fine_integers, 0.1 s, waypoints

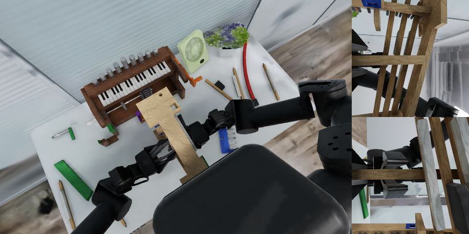R 250 -17 192, 1 100 8, 100 -1 -2, 14. L 251 -14 249, 1 -93 37, -100 -1 0, 28. Camera 163 28 848, 26 -16 -95, -52 -85 0
24969,-1731,19166,-11678,-11371,-12372,1425,25136,-1407,24934,9275,-9170,13700,2787

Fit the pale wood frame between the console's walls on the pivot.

25150,-1818,19492,-11618,-11299,-12455,0,25126,-1419,24531,9426,-9243,13602,2900
